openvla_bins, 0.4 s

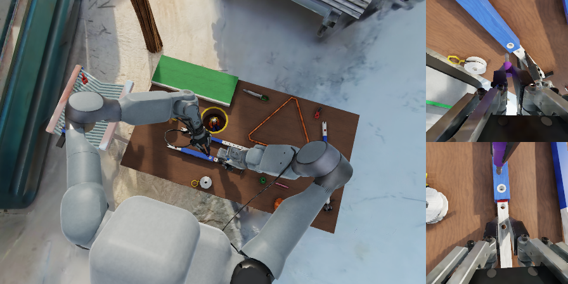R 29 84 1392, -47 7 88, 29 -93 23, 14. L -23 53 1338, 27 65 71, 83 -52 17, 10. Camera 1541, 0 -24 -97

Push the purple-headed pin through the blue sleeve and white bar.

128 128 128 128 128 128 0 133 129 133 137 133 144 0
